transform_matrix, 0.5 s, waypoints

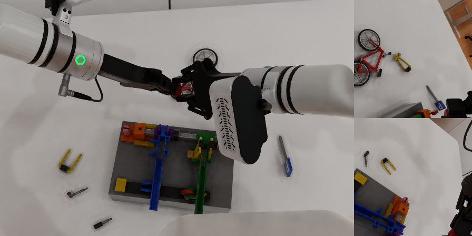R 395 -7 204, 45 59 -67, 78 12 62, 24. L 395 17 209, 0 -74 -67, -44 -60 66, 6. Camera 87 33 753, 42 -4 -91, -10 -100 0
right matrix: -0.443 0.778 0.446 0.395 0.798 0.116 0.591 -0.007 0.408 0.618 -0.672 0.204; gripper: 0.024
left matrix: 0.897 -0.442 0.004 0.395 -0.294 -0.603 -0.741 0.017 0.330 0.664 -0.671 0.209; gripper: 0.006

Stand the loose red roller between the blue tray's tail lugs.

right matrix: -0.442 0.778 0.446 0.388 0.798 0.115 0.591 -0.015 0.409 0.618 -0.672 0.217; gripper: 0.029
left matrix: 0.898 -0.441 0.002 0.394 -0.295 -0.603 -0.741 0.016 0.328 0.665 -0.671 0.209; gripper: 0.000
